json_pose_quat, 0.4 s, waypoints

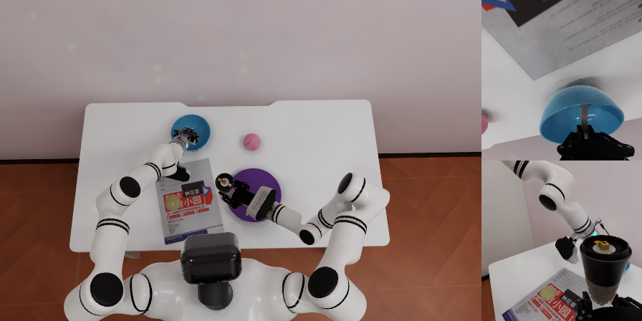R 317 -12 177, 49 74 -46, 83 -55 -1, 35. L 562 127 75, 63 -11 -77, 26 96 8, 10. Camera 10 -42 1392, 32 -1 -95, -2 -100 1
{"right": {"position": [0.317, -0.012, 0.177], "rotation": [0.249, -0.755, -0.402, -0.454], "gripper": 0.035}, "left": {"position": [0.562, 0.127, 0.075], "rotation": [0.337, 0.136, 0.932, -0.008], "gripper": 0.010}}

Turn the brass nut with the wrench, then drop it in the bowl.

{"right": {"gripper": 0.000}, "left": {"position": [0.563, 0.121, 0.071], "rotation": [0.340, 0.137, 0.930, -0.014], "gripper": 0.024}}
